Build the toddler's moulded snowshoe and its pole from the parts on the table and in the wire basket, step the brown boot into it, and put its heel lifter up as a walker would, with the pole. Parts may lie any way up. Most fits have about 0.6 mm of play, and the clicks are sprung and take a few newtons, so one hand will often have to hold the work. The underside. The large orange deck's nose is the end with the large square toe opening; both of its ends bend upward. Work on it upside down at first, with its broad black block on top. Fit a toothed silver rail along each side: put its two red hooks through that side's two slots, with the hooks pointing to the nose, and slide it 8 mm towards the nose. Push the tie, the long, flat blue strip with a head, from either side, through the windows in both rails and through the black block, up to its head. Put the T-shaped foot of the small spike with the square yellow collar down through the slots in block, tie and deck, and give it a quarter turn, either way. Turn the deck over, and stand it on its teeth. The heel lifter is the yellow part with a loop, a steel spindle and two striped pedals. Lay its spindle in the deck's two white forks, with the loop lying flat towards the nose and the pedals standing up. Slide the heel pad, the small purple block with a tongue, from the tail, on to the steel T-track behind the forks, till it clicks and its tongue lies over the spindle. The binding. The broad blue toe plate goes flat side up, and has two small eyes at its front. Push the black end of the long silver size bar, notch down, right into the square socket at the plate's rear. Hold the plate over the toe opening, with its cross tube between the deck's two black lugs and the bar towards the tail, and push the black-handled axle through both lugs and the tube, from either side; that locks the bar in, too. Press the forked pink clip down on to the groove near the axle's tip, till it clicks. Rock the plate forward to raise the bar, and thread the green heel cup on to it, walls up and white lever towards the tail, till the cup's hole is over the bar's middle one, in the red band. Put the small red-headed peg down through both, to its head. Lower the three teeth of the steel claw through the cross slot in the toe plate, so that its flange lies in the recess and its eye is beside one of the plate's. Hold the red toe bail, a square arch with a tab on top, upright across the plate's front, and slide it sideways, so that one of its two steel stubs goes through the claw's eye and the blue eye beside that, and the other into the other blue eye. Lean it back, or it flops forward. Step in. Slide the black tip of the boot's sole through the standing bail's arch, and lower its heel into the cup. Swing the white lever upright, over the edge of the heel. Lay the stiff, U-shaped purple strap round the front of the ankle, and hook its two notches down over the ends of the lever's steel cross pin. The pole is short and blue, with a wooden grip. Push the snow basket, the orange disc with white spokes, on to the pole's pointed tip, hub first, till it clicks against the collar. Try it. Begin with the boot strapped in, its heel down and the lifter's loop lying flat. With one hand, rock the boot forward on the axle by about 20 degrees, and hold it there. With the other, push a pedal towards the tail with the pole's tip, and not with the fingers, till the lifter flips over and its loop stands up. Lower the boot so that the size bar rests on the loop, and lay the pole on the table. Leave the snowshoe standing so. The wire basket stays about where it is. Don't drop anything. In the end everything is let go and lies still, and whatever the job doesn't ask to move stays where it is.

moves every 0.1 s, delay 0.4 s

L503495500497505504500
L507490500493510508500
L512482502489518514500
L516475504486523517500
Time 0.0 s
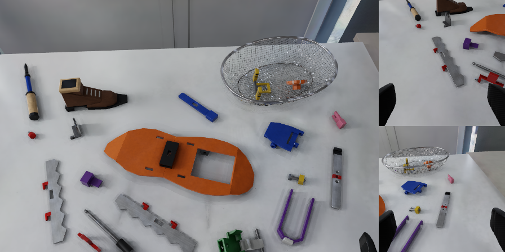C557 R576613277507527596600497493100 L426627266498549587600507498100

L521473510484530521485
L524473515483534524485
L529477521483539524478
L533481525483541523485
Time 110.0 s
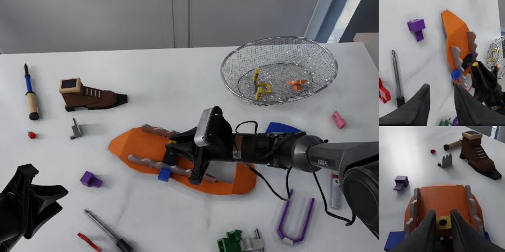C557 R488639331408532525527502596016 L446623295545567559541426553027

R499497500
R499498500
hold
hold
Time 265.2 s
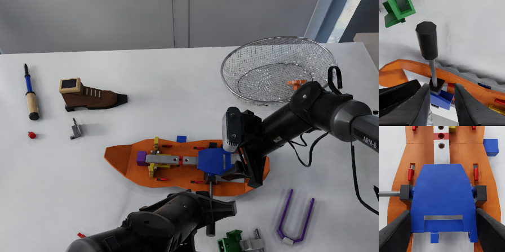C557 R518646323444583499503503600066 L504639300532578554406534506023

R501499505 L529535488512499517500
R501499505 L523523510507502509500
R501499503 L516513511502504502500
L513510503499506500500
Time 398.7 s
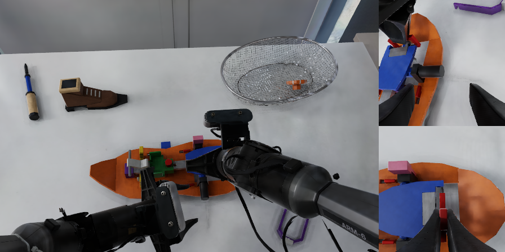C557 R518640322495586550600501509007 L500643299569557545524540412060

R501501493499500498494
R500500495498500497494
R500499496498499497494
R501497497498499497494
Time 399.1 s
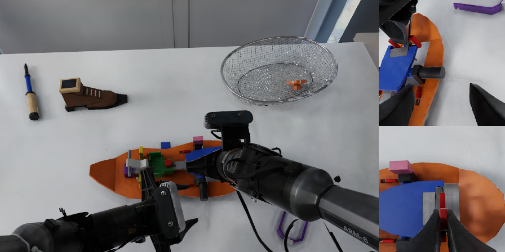C557 R517640321494586551600502509007 L500643299569557545524540412060

R501499498498499497494
R502500497
R502501497
R502502497
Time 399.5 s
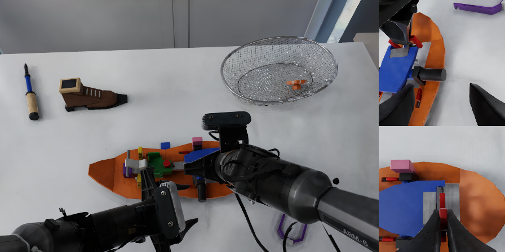C557 R517640321495586550600501509007 L500643299569557545524540412060

R503502497
R503502497
R503501498
R502501499
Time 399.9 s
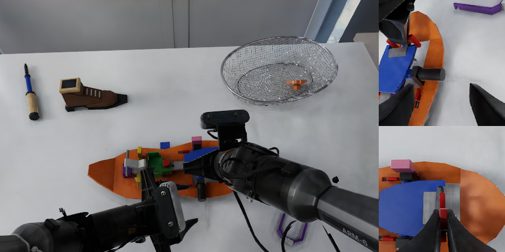C557 R516639321495587550599500510007 L500643299569557545524540412060

R502501499
hold
hold
hold
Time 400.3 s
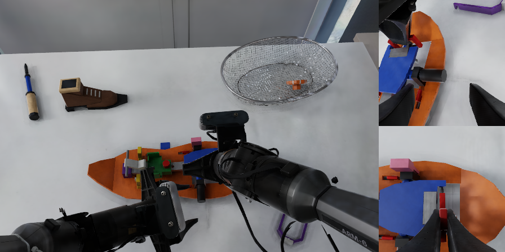C557 R516639320496587549599499511007 L500643299569557545524540412060

R502502501
R503504501
R502506500
R501507500
R501509499
R501510499
R500508499
R500506500
R500506498500500500494
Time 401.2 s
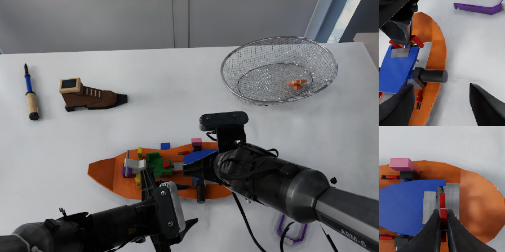C557 R516640320496587549599498510007 L500643299569557545524540412060

R500505496500501500494
R500505494500502500494
R500505493
R501505492499503500494
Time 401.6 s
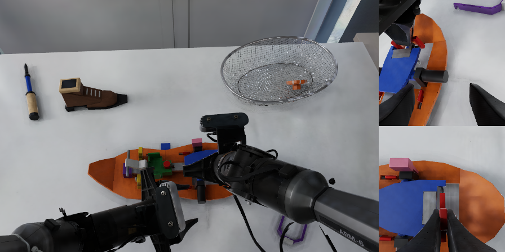C557 R517641320496587549599498510007 L500643299569557545524540412060

R501505492499503500494
R502505493
R503505495
R504506495
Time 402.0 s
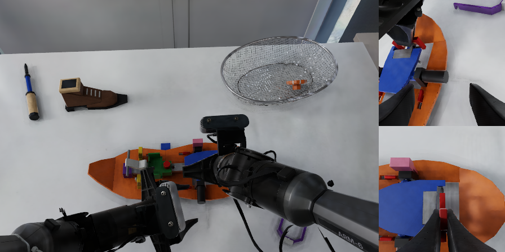C557 R516641319497587550600499508007 L500643299569557545524540412060

R504507495
R504507495
R504506496
R503505497
